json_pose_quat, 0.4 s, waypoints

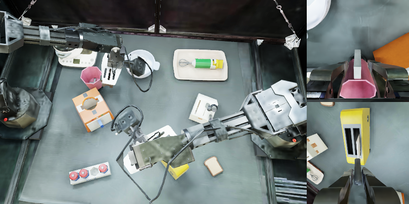R -133 -35 172, 32 -14 -94, -59 75 -31, 11. L 140 164 85, 1 21 -98, -100 0 -1, 34. Camera -305 -25 877, 41 1 -91, 7 -100 2
{"right": {"position": [-0.133, -0.035, 0.172], "rotation": [0.130, -0.335, 0.925, -0.122], "gripper": 0.011}, "left": {"position": [0.140, 0.164, 0.085], "rotation": [0.076, -0.703, 0.703, 0.071], "gripper": 0.034}}

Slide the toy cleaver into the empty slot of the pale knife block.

{"right": {"position": [-0.143, -0.029, 0.224], "rotation": [0.150, -0.312, 0.930, -0.125], "gripper": 0.000}, "left": {"position": [0.129, 0.165, 0.135], "rotation": [0.076, -0.675, 0.731, 0.062]}}
